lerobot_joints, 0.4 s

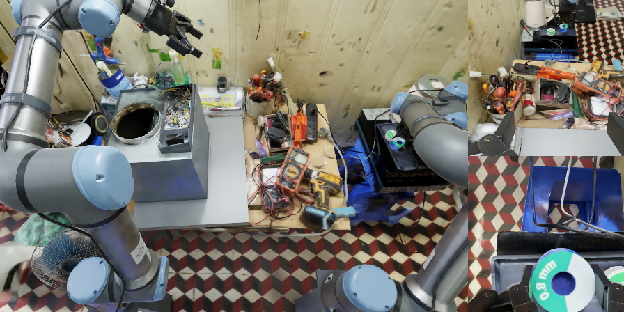R joints -112 -126 -82 -68 101 -118, 589 -709 52, -2 21 -98, 100 9 -1, 57. L joints -85 -105 -60 -105 40 89, 611 93 507, 7 -77 -64, -100 -8 -1, 87. Camera -108 -33 999, 55 3 -84, 3 -100 -1
{"right_j1.pos": -111.8, "right_j2.pos": -125.5, "right_j3.pos": -82.4, "right_j4.pos": -67.9, "right_j5.pos": 100.6, "right_j6.pos": -118.2, "right_grip.pos": 65, "left_j1.pos": -85.0, "left_j2.pos": -104.6, "left_j3.pos": -60.4, "left_j4.pos": -104.6, "left_j5.pos": 39.8, "left_j6.pos": 88.8, "left_grip.pos": 99}

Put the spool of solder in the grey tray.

{"right_j1.pos": -114.8, "right_j2.pos": -127.2, "right_j3.pos": -80.3, "right_j4.pos": -68.8, "right_j5.pos": 100.2, "right_j6.pos": -121.2, "right_grip.pos": 19, "left_j1.pos": -85.0, "left_j2.pos": -104.6, "left_j3.pos": -60.4, "left_j4.pos": -104.6, "left_j5.pos": 39.8, "left_j6.pos": 88.8, "left_grip.pos": 100}
